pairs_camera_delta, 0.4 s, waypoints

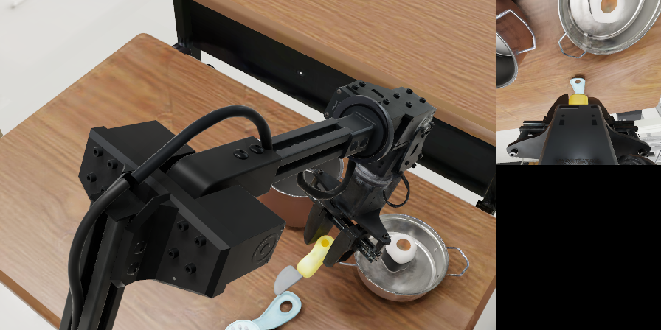R 78 77 605, -33 75 57, 58 64 -51, 22. Camera 613, 0 -62 -78

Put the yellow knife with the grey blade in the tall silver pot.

position x=-12 y=-94 z=+9 rotation rx=+16.2 ry=+15.2 rz=-15.0 grip=-13
